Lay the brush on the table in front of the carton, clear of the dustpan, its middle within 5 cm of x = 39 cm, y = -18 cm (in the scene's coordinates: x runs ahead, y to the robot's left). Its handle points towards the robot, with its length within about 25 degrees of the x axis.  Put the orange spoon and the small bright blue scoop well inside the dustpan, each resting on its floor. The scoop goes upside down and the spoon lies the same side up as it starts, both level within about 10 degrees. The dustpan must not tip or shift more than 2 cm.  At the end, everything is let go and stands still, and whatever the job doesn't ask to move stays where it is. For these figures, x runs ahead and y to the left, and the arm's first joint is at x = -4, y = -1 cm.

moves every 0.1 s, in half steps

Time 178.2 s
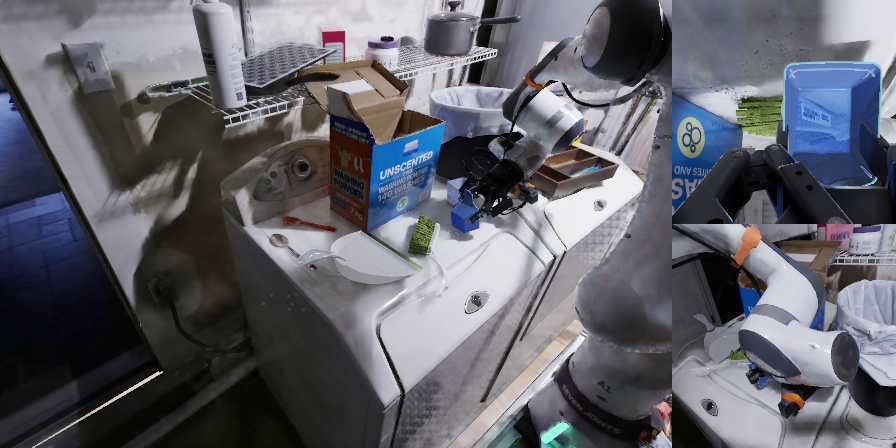C536 R583627436430562465544499410057e607512368

hold
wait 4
R499504498
R499510498
R499514498
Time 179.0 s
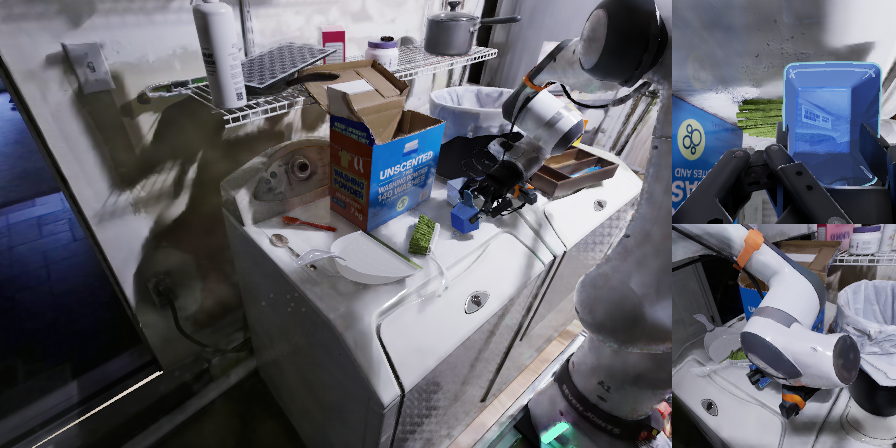C536 R583628436429561465544499410057e607513369

R499516498
R500518500
R500520500
R501520502
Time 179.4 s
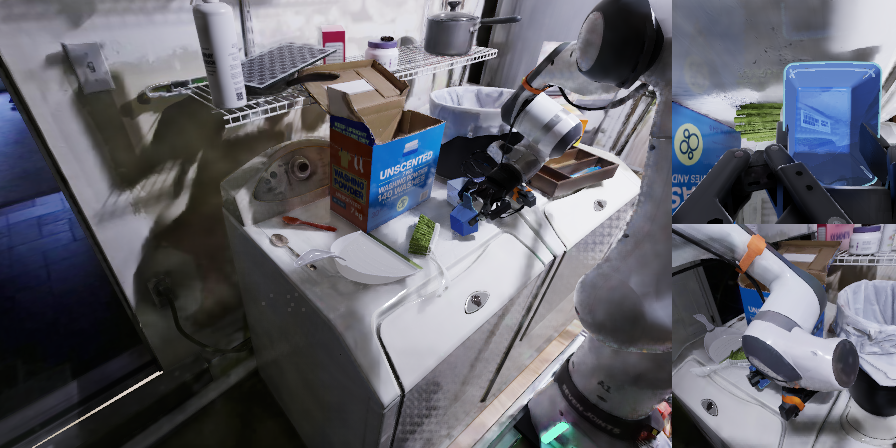C536 R583630435429561464544499410057e607513370

R502516501
R503512503
R503510505
R502508506
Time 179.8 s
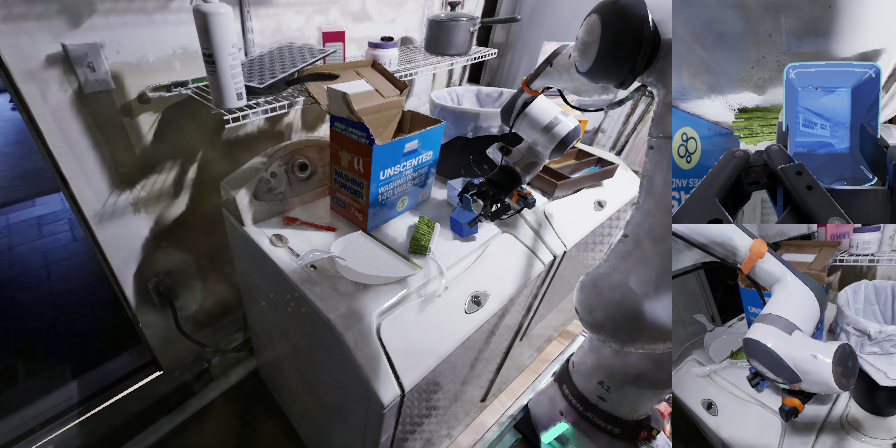C536 R583631435429560464544499410057e607514371

R502508506
R502508506
R501508504
R501506504
R501504502
R502504501
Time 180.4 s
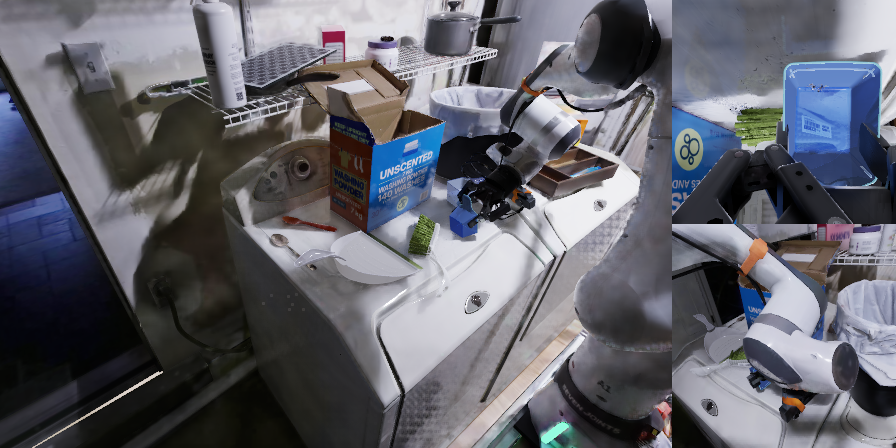C536 R583631435429561465544499410057e607514371

R502504501501502498528
R502504499501502498528
R502504499501502498528
R498500494498500501520
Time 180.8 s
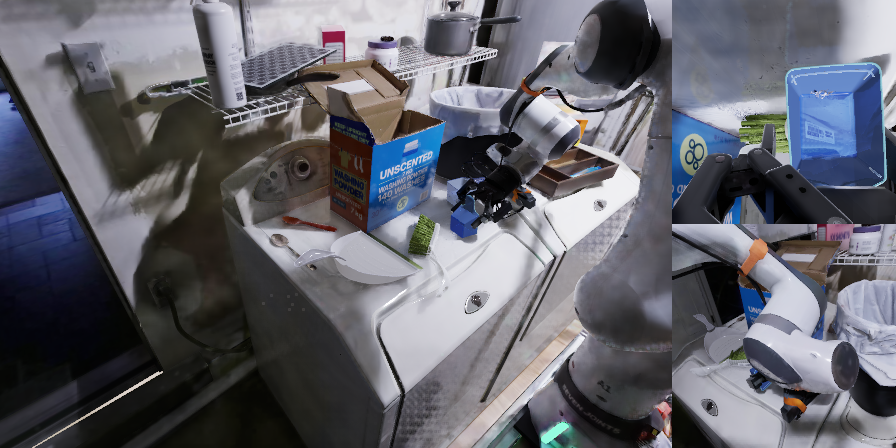C536 R583632437430562466543500410074e606514371

R497496490498500501510
R497496490
R498494492
R498494494
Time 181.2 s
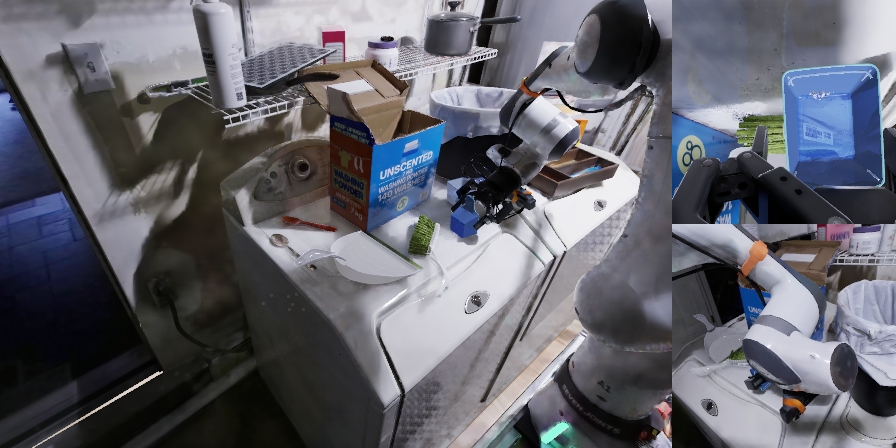C536 R583633436430562466543499410084e606514371

R499492496
R497492497
R497492497
R499492496
R499494496
R508458500499502498500
R518424504498502494500
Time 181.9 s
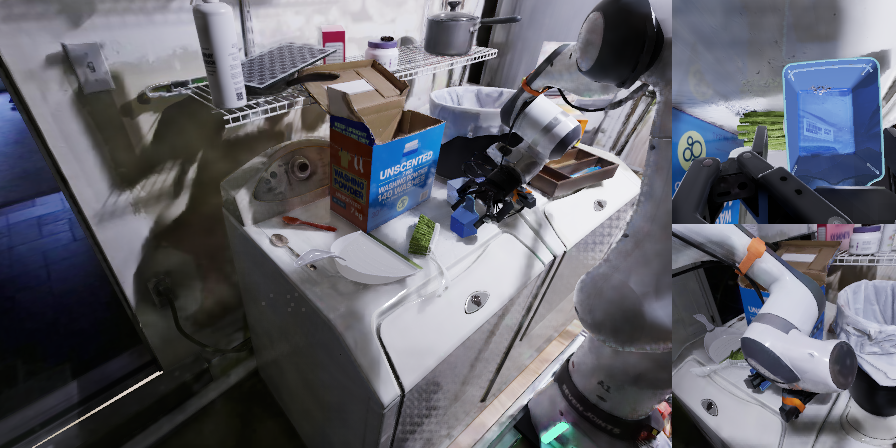C536 R583630436429562466543500410084e607513369

R524392504499504490500
R529374501498506486500
R511378489500510475500
R491388475500514467500
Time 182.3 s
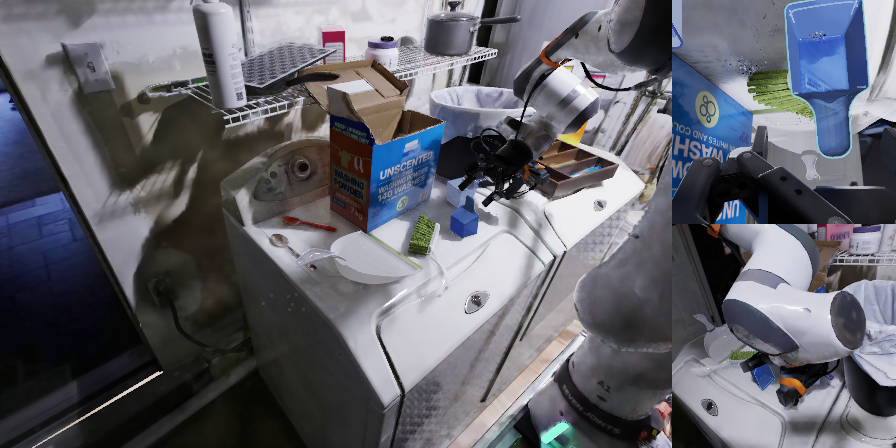C536 R585614437432567469539498408084e609506358

R460412457499518459500
R436432447502522454500
R424458440503520458500
R423478436505518464500
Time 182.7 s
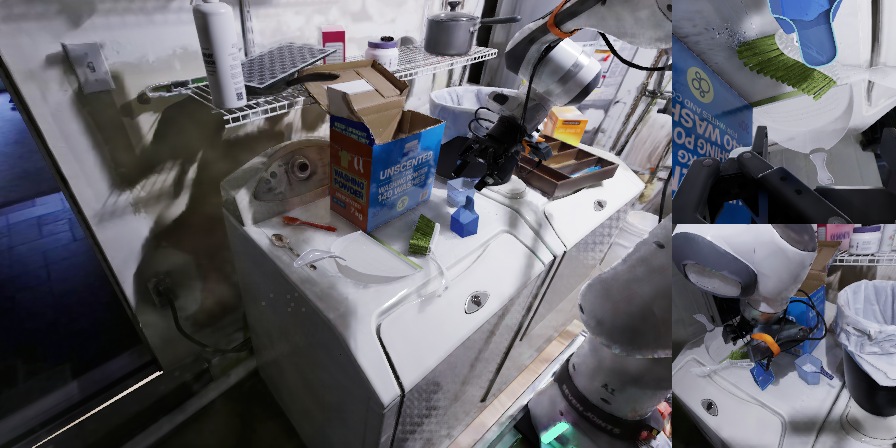C536 R575602431444579474531491405084e610500339

R435494441504516470500
R440508446503516474492
R441514449503516474492
R437516450504514476494
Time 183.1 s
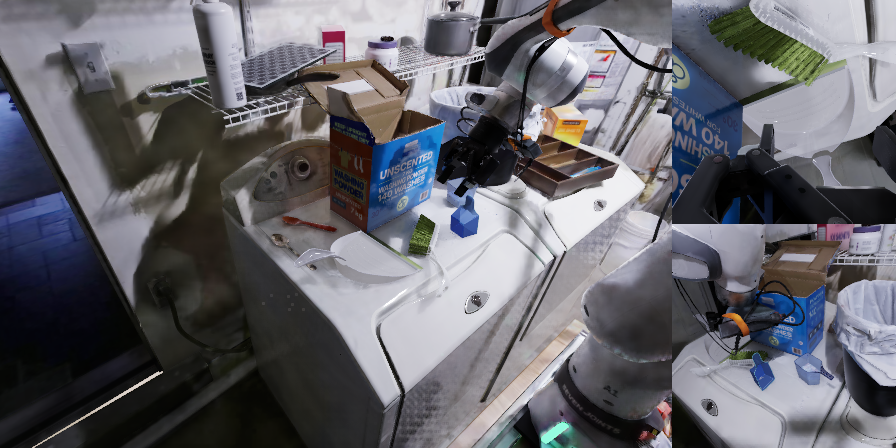C536 R563601422452585478524489403076e611498327

R456512466503510481500
R454510467503510481500
R452510467505512480500
R440510462505512478500
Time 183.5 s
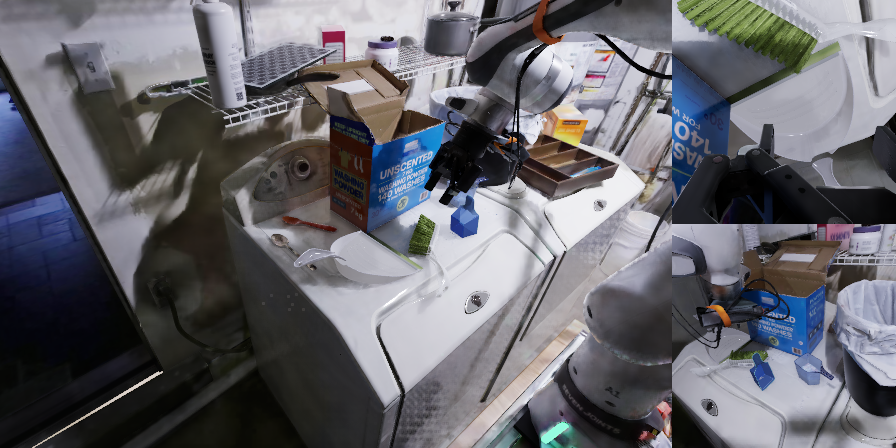C536 R555602416457588480519487403076e611498322

R453508471506508482500
R451508470506508482492
R449508470506510482492
R439510465505512480494
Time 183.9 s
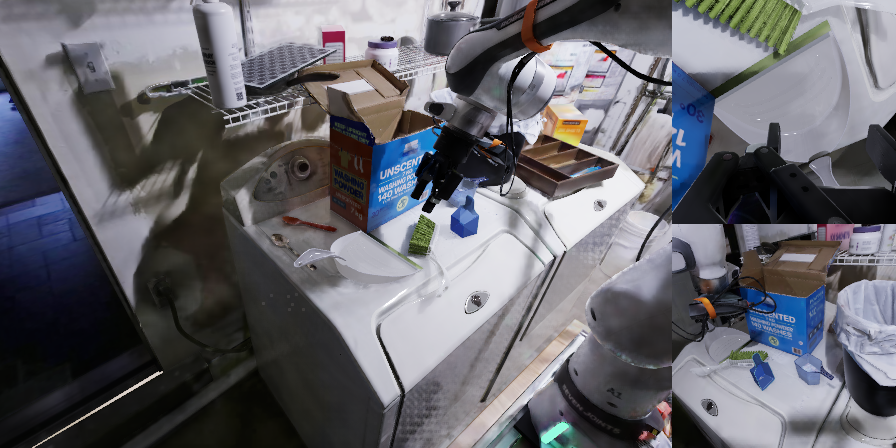C536 R545604409463591482515487402068e611498317

R452508475504510484500
R447508473506510482495
R445508473506510482495
R433508466505512480500
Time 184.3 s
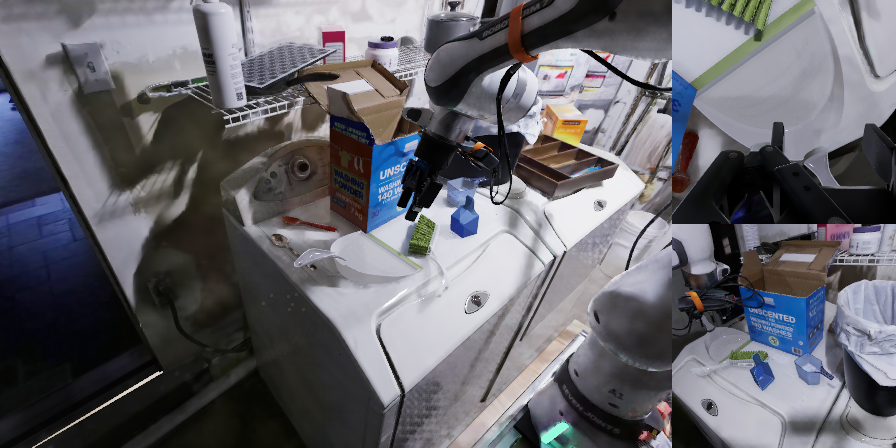C536 R536605402470594484510486401062e610498315

R448506477506508484500
R444508476506508484500
R440508477506510482500
R428508471505512480500
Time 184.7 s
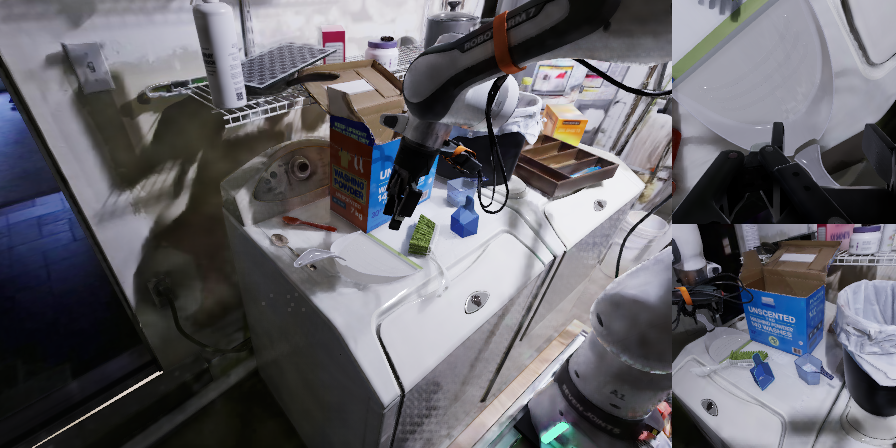C536 R528606395477596486505487401062e608498314

R413510478505512478493
R401512487505512478493
R410512503503510481495
R405516525503512481500
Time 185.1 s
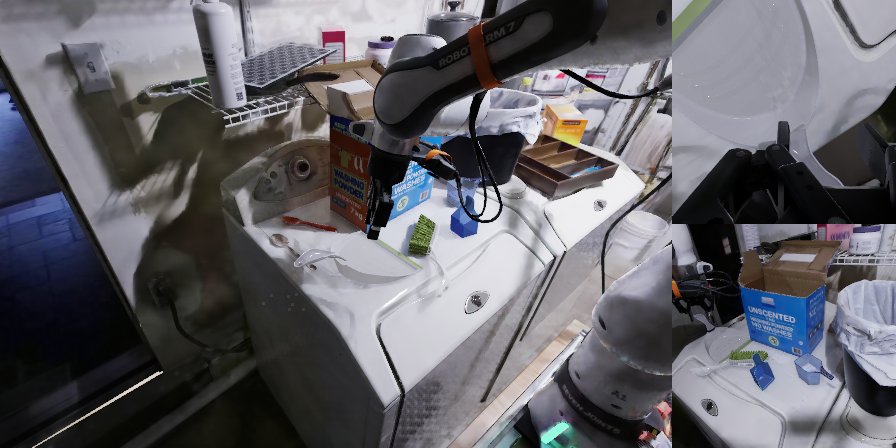C536 R517606390486599490499490401055e605498316

R402518543501514479500
R415518545500512484500
R415520560497510482500
R420522573497510480500
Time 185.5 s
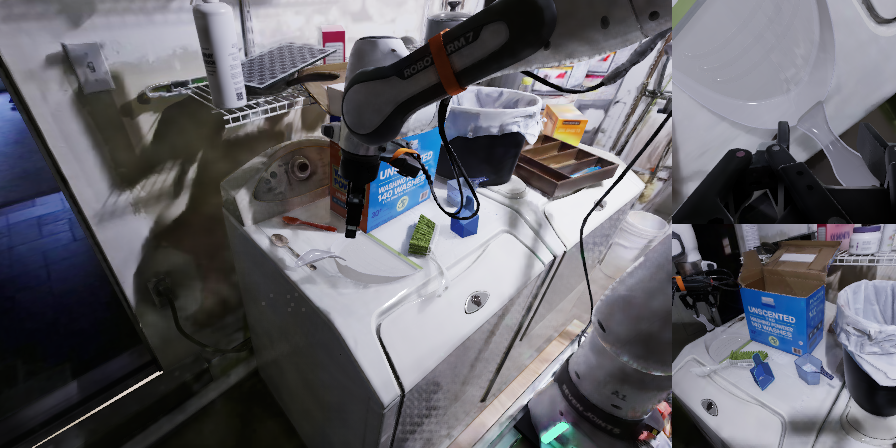C536 R507608394494600493493492401055e597499326

R425520578497510480500
R426520586497512480500
R429522591497512480500
R429522598496512478500
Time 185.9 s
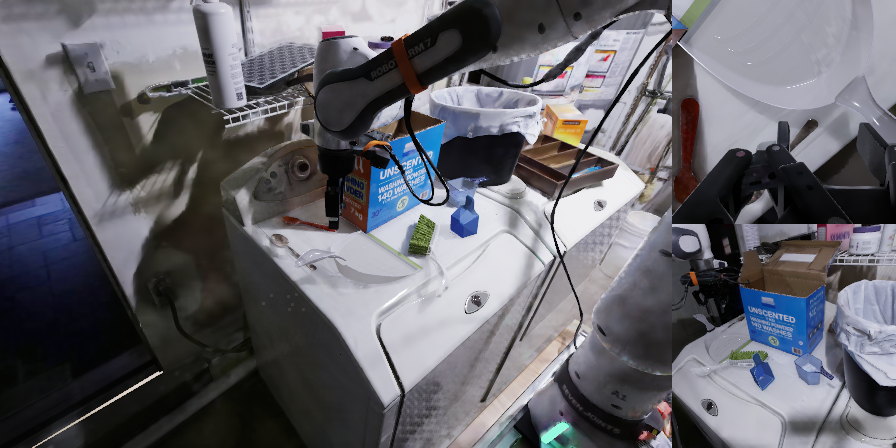C536 R499610404502600494488494401055e589502339

R442520578495508483500
R440522578495510483500
R442524584497510482500
R438524593499510480500
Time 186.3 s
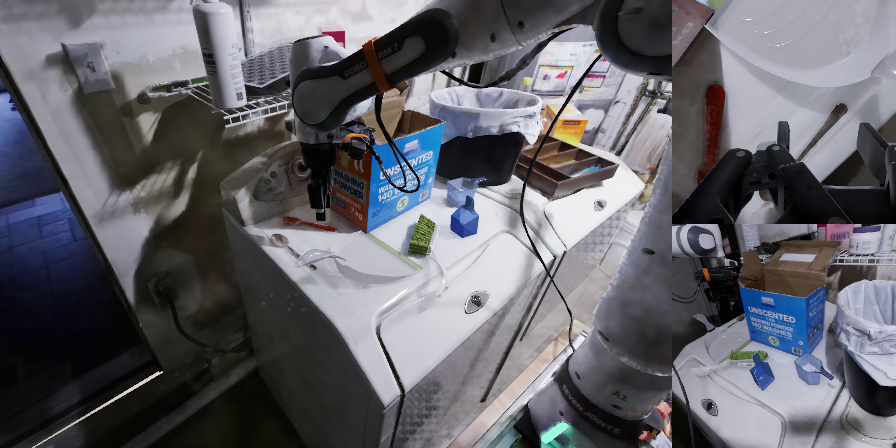C536 R494611412507599493485494401055e583507350

R448522578500508484500
R445526583499510482500
R445528587499512480500
R439528599500512477500
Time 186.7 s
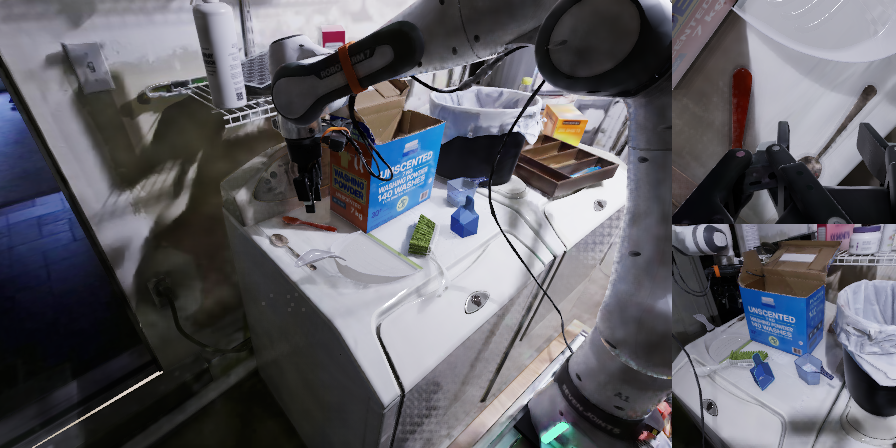C536 R487612422514599492481495402055e574516360

R449528582500510484500
R450540584501510481500
R458548582501512481500
R459548581503512481500
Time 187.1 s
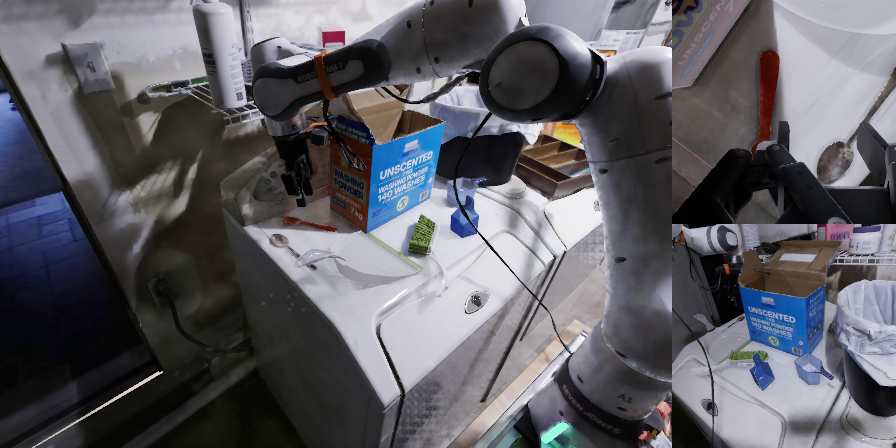C536 R482614430520598492478496403055e566526367

R464544567502510483500
R473548555502508485493
R483548546503508487493
R490548540503508489495
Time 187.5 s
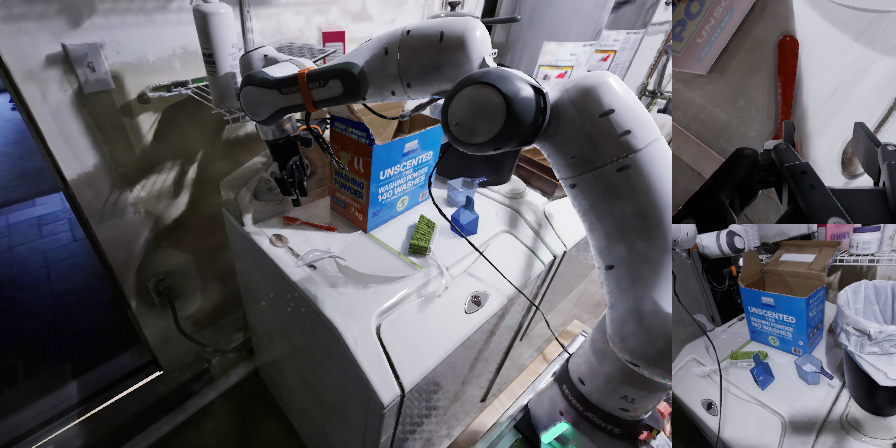C536 R478618437525596491475497403048e558539372

R495544535503508489500
R498540530503506489500
R499538527503506489500
R500536525503506489500
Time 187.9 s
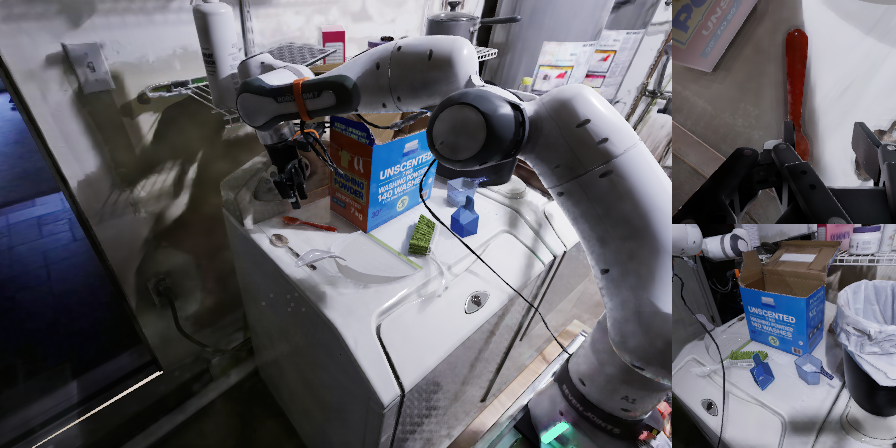C536 R477622439527596490474498404048e554545373

R500536525506506490500
R502536522506504490500
R503530520504504491500
R504524515504504491500
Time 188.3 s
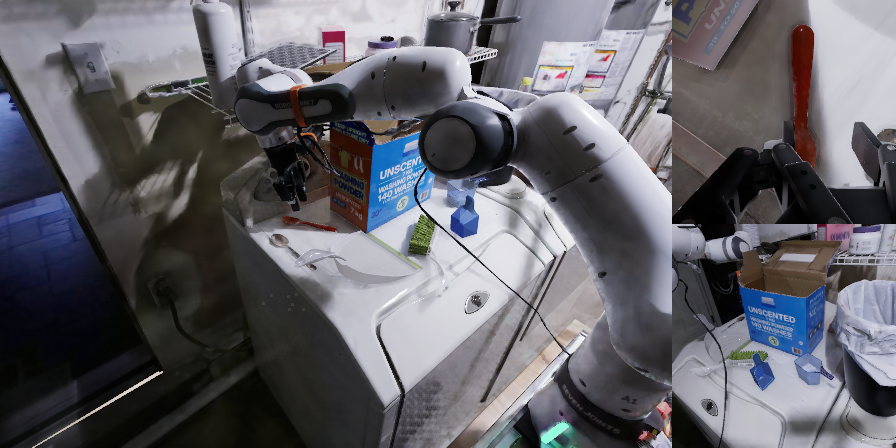C536 R477624441528595490473498404048e553549374

R504520515504504493500
R504520514504502493500
R506520513504502493500
R507520511504502493500
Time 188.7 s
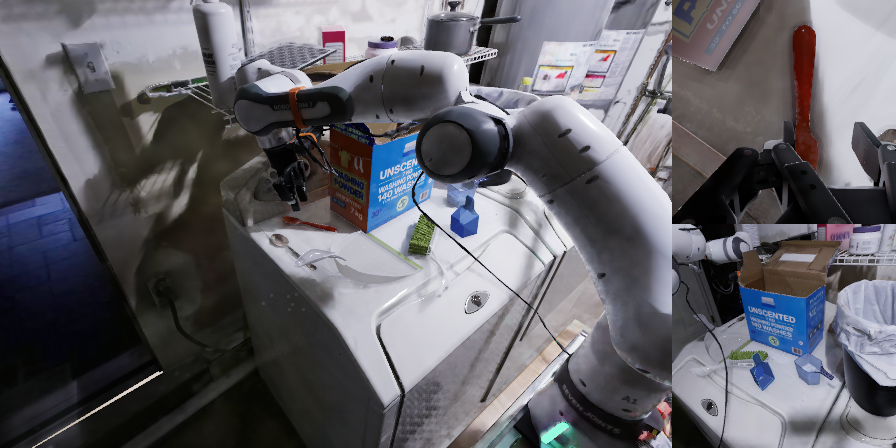C536 R477625441530595490472499404048e552551374

R503518512505502495500
R499510511
R494506510
R490508509
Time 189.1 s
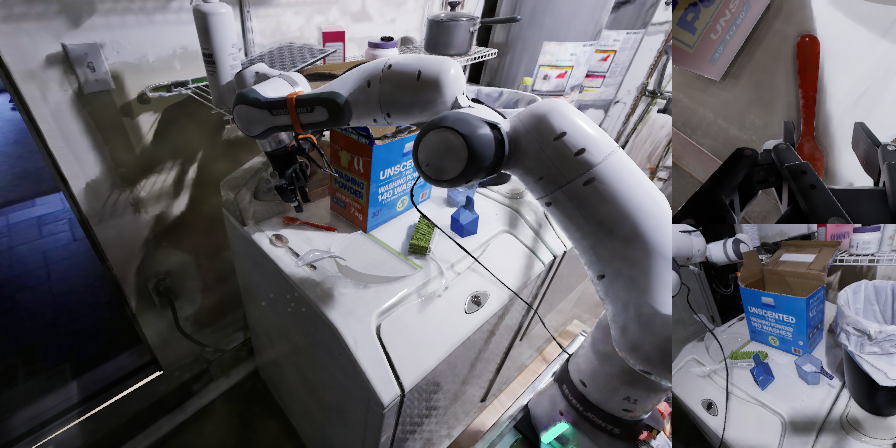C536 R479626442533594491471501404048e551553374

R488508509
R486510510
R486510510
R486510510
R486526510507498511500
R487540507510496516500
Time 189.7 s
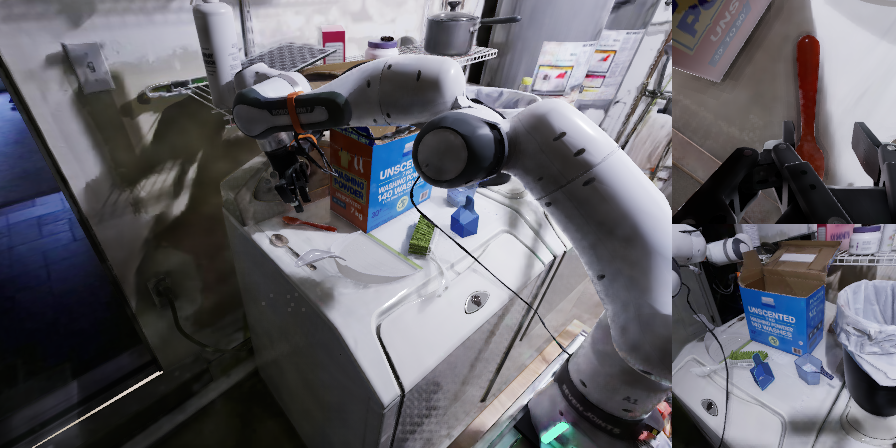C536 R478626442532594492471501404048e551552374

R490556509511496520493
R502566499508496516493
R515548488505496509495
R521536486
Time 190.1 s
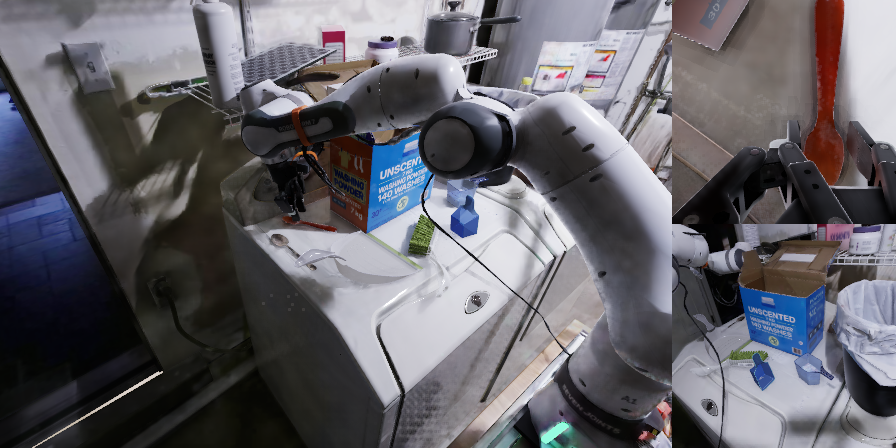C536 R475635445525597497473504404041e553550375

R521518486
R518512489
R514504492
R513502493
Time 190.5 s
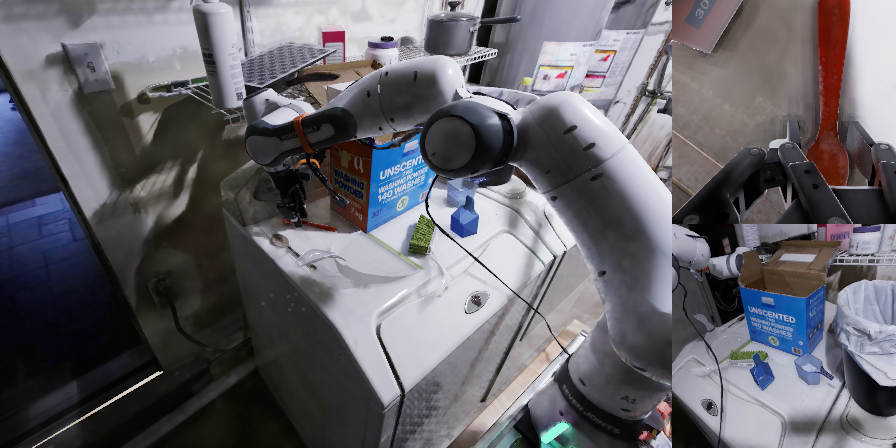C536 R477640444526597497474504404041e554549375

R513502493
R511504495
R511506495
R511510495
R511512495
R511516495
R511516495
R511516495
R511516495
R511516495
R511516495
R511516495
R511516495
R511516495
R513512494
R515508494
R519506493
R523506492
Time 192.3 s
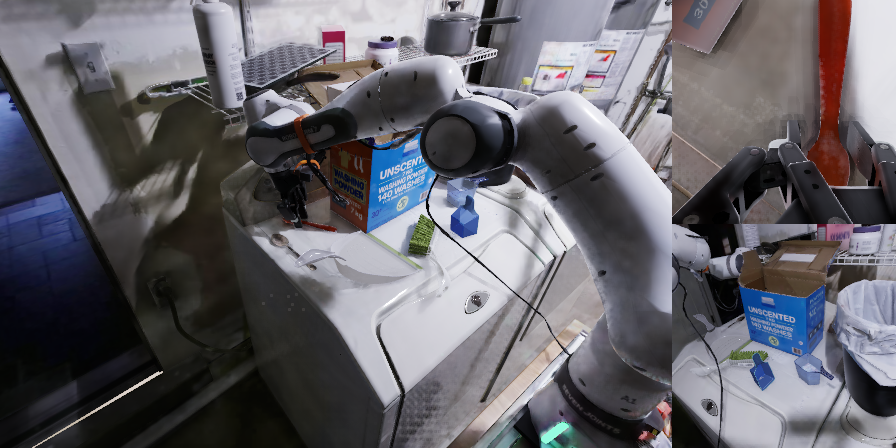C536 R477641444526597497474504404041e554549375

R527508491
R528510490
R528512490
R528516490
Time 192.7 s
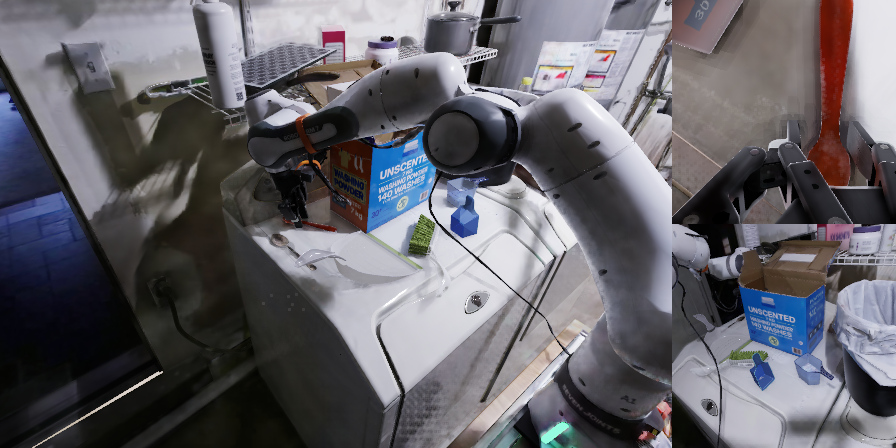C536 R477641445525597498474505404041e554548375

R528516488
R526516489
R526516489
R526516489
R526516489
R526516489
R526516489
R526516489
R526510489
R526504489
R526498489
R526492489
R526492489
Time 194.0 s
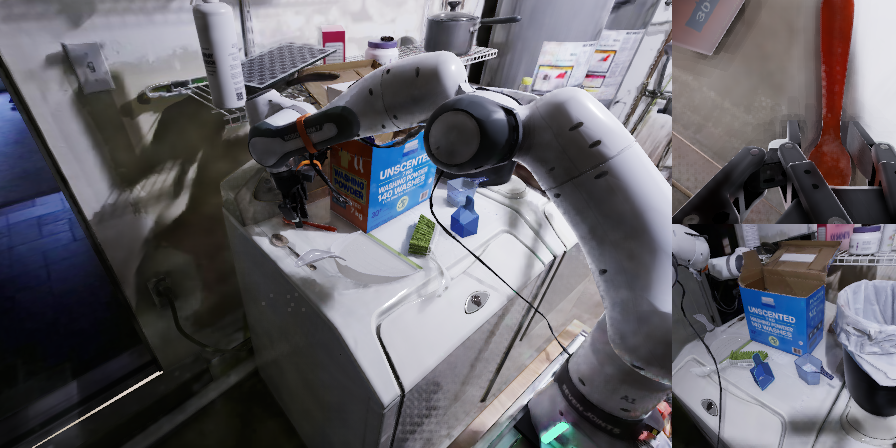C536 R477641445524597498474505404041e555547375

R526492489
R524492488
R523492486
R523492486
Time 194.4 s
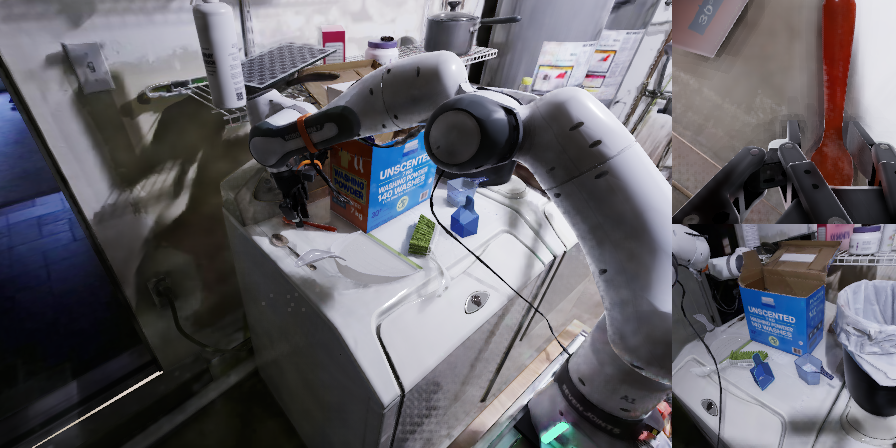C536 R478641445524597498473505404041e555547375

R521492486
R521492484
R519496478
R518508473495498497500
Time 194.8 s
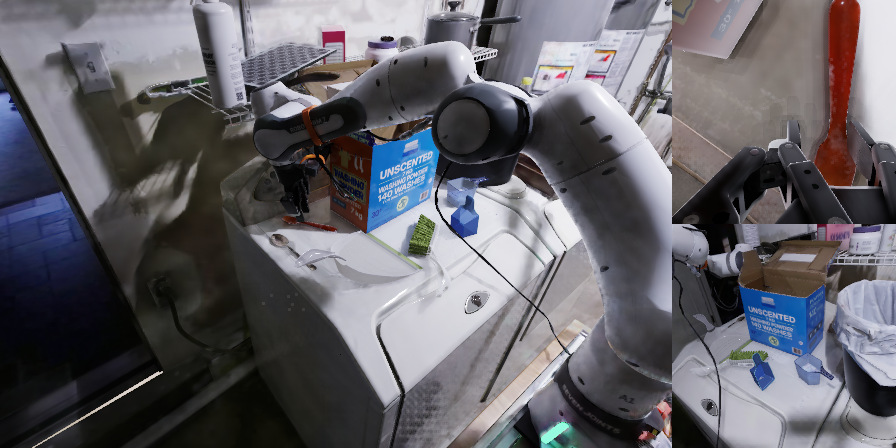C536 R478637447521598499473505404041e557544375

R519520472494498493500
R518530475494500493500
R515530479494500493500
R509522487
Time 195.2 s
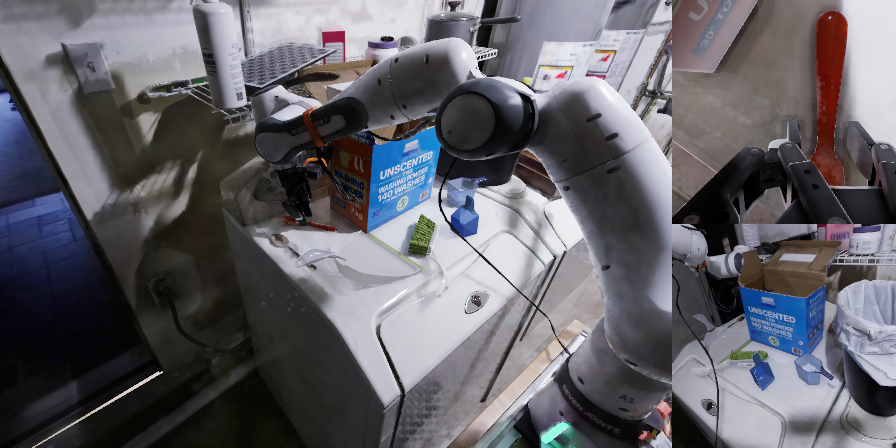C536 R480639443524597497473504404041e558542375

R503510497
hold
R497500505
R497500505
R497500505
R497500505
R497500505
R497500505
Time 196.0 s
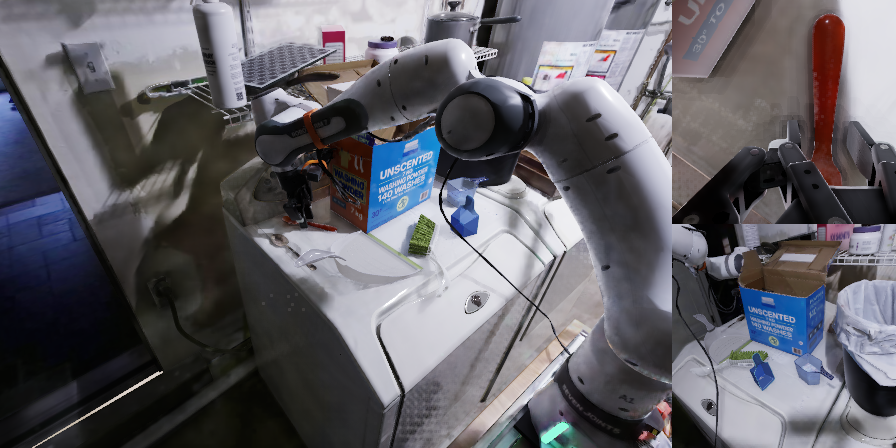C536 R481640443524597497473504404041e558542375

R497500505
hold
hold
hold
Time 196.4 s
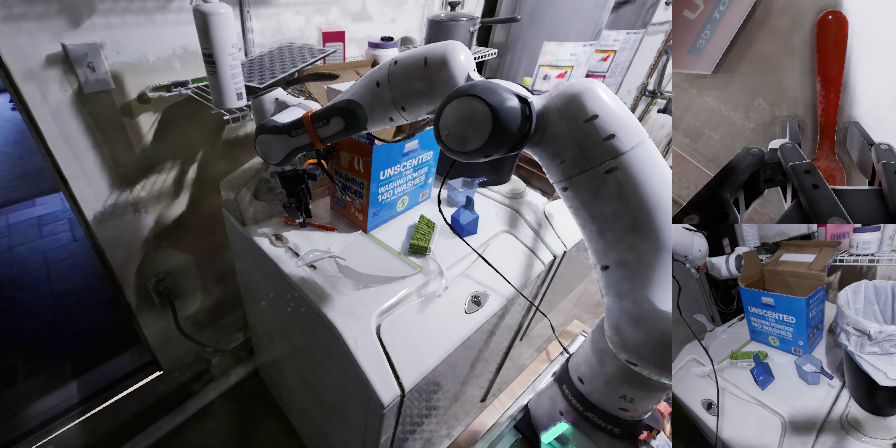C536 R480640444524597497473504404041e558543375

hold
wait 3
R501502498
R501506498
R499510498
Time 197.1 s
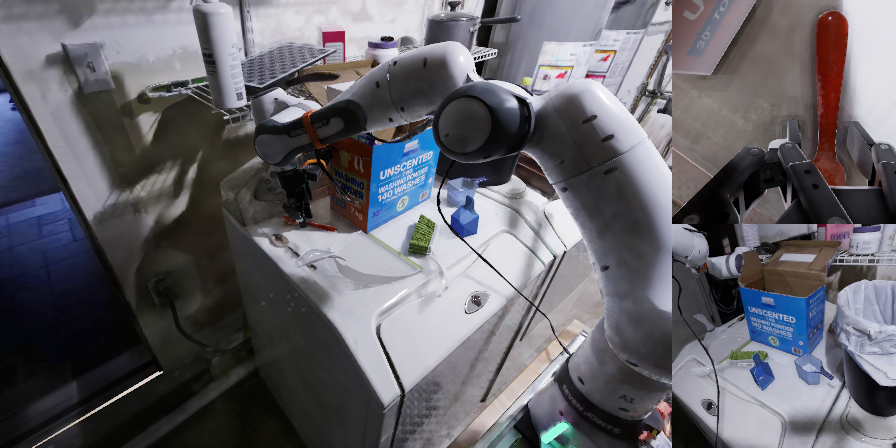C536 R480640444524597497473504404041e557543375

R499514498
R499512498
R499508498
R498506501
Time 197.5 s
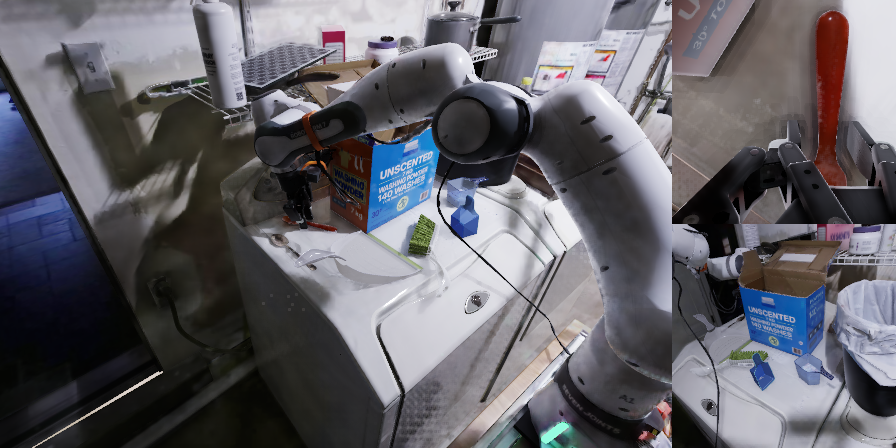C536 R481641443525597496473503404041e557544375

R498506501
R498506501
R498506501
R498506501
R498506501
R498506501
R498506501501498502460
R498506501501498502460
R498506501501498502462
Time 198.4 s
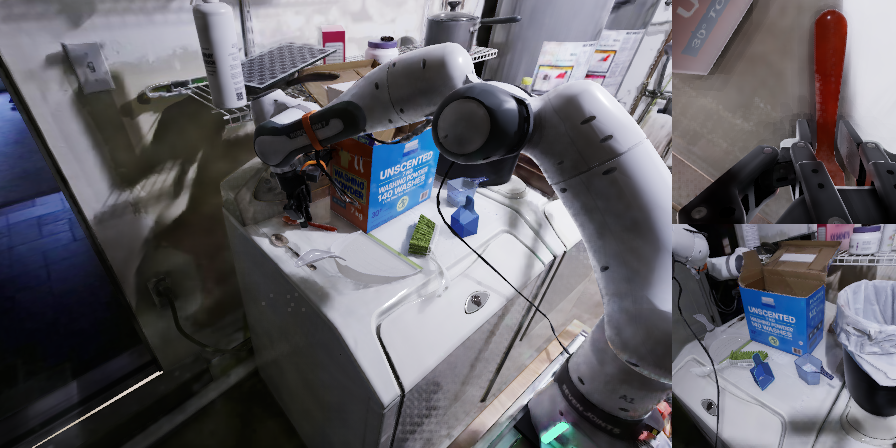C536 R480641443524597496473503404023e557544375

R501508502502500501472
R502508501502500501482
R502508501502500501484
R502508501502500501484
R502508501502500501484
R502508501
R502508501
R502508501
R502508501
R502508501
R502508501
R502508501
R502508501
R502508501
R502508501
R502508501
R502508501
R504488491
R505468480
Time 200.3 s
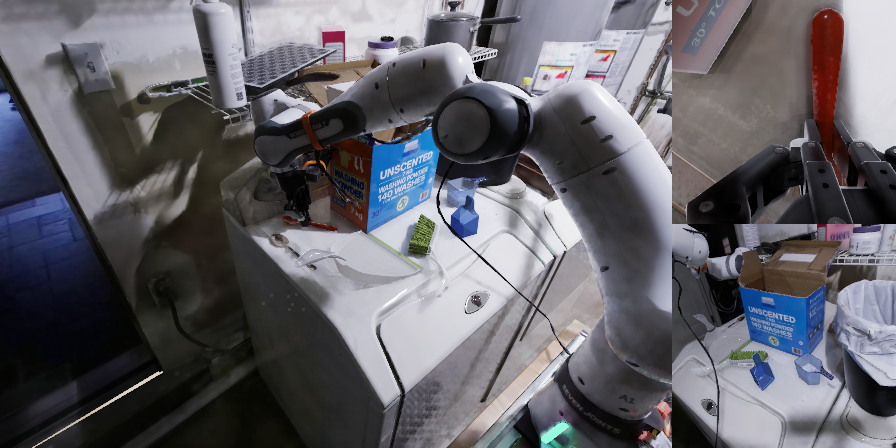C536 R480641443524597496473503404016e557543375

R514442461502498499490
R526416441502496499490
R538394424500494500490
R548380409501492502490
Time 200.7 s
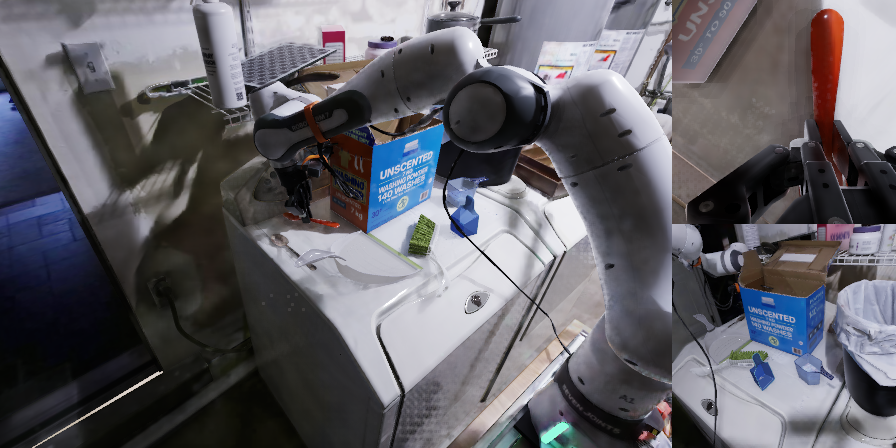C536 R482634439525597498475504403016e560536372

R563392403499492502490
R575408401498490501490
R571432417498492501490
R578452419498490501490
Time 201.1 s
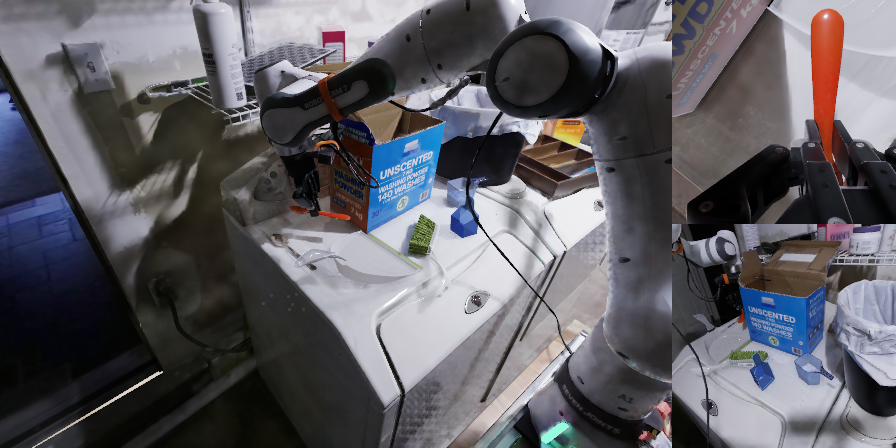C536 R489622429526597498479504402016e567523365

R582466420499490502490
R577472426499490502490
R583472422501490502490
R586472419501490502490
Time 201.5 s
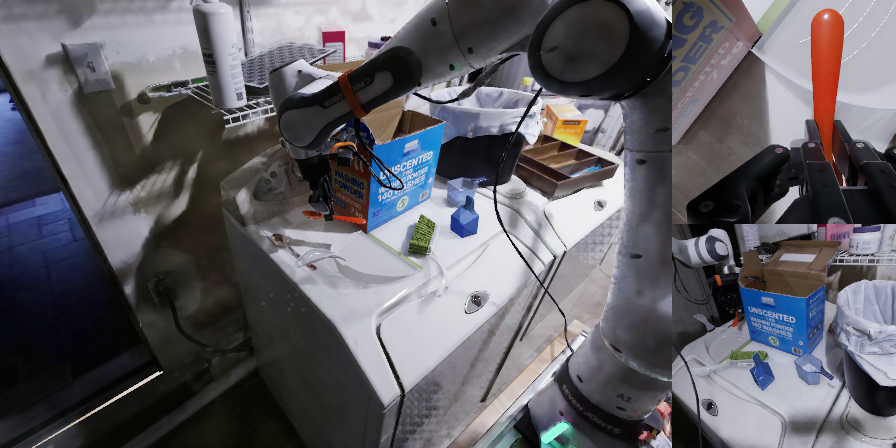C536 R498621422526597498483503402016e574514358

R581472423501490504490
R585472422501490504490
R589472421503490503490
R582474426502490501490
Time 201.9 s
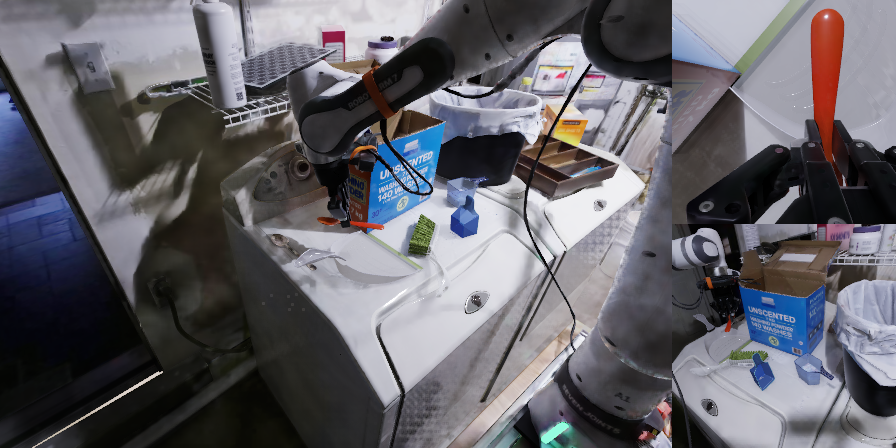C536 R508619414526597499487502401016e582507350

R580482429502490501490
R572488435502492501490
R563494442503494503490
R550494454503494503490
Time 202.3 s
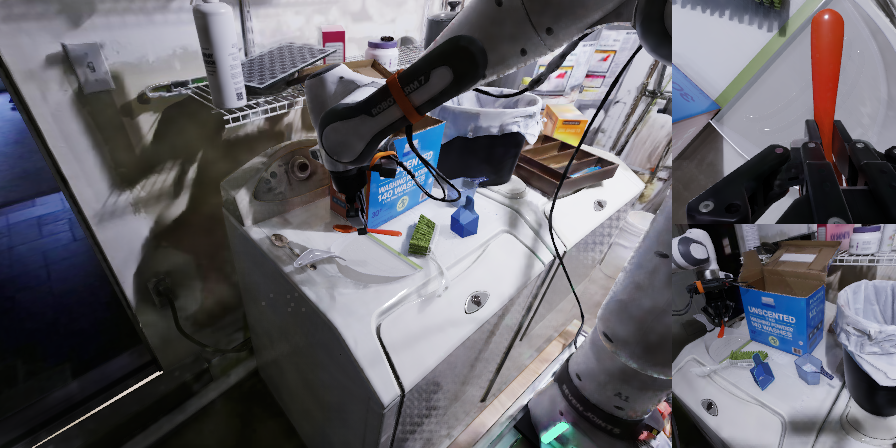C536 R517620407526597499490502401016e587503343

R540498463
R532502471
R526506474
R523506477
